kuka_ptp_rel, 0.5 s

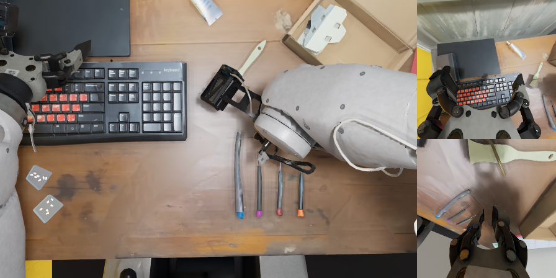R joints 29 -88 -67 -101 38 7 23, 337 -109 58, 1 4 -100, 83 -56 -1, 16. L joints 90 -85 -94 -126 77 -8 -64, 450 240 207, 78 -14 -61, -16 -99 3, 121. Camera 290 -6 858, 1 1 -100, 1 -100 -1

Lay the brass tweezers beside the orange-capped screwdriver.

R: PTP_REL {A1 -2.77, A2 -4.85, A3 0.50, A4 11.56, A5 -13.02, A6 -14.68, A7 5.22}
R: GRIP(15.7)
